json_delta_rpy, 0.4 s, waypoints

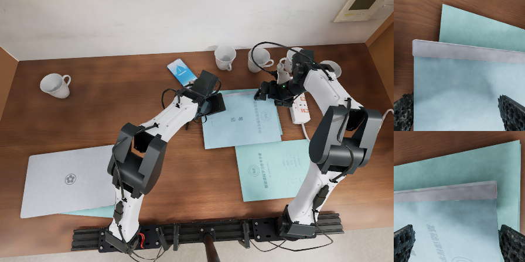R 461 -264 61, 22 34 -91, -11 -92 -37, 84. L 442 -45 46, 33 -31 -89, 10 -93 36, 84. Camera 66 25 789, 36 -2 -93, -6 -100 -1

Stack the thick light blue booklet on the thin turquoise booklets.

{"right": {"position": {"x": 12.8, "y": 24.2, "z": 13.8}, "rotation": {"roll": 7.1, "pitch": -1.8, "yaw": 2.7}}, "left": {"position": {"x": 7.4, "y": -34.0, "z": 20.2}, "rotation": {"roll": -4.7, "pitch": -0.6, "yaw": -3.1}}}
